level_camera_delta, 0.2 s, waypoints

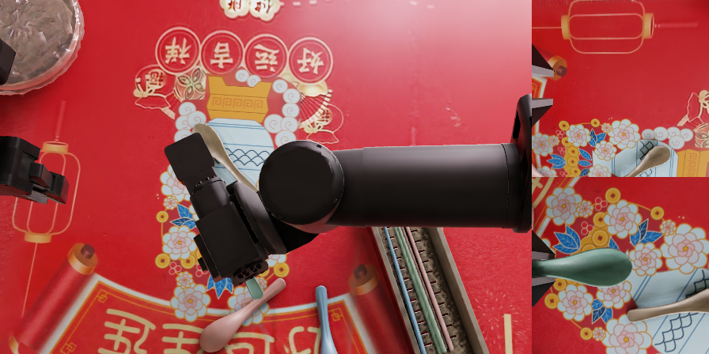R -37 763 116, 1 100 0, 89 -1 46, 15. L -272 689 188, 25 97 -2, 96 -25 -7, 21. Camera 851, 0 96 29, 100 0 0

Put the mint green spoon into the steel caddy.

R512499501500503500485 L500500500500500500501
